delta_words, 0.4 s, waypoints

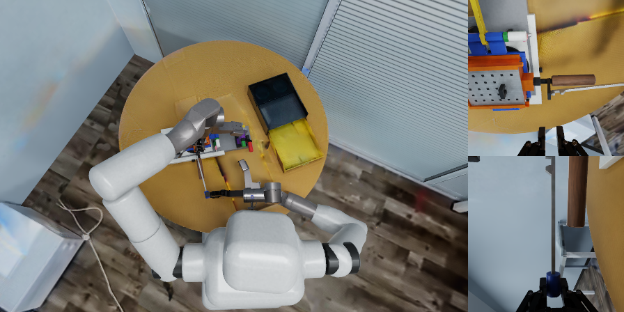R -101 1088 194, -100 -2 -3, -2 100 0, 18. L -142 989 362, -25 97 -4, 18 0 -98, 14. Camera 1227, 0 95 31, 100 0 0

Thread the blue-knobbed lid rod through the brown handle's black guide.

R left 8 away 2 cw 3 close 18 L right 0 tipaway 0 open 1
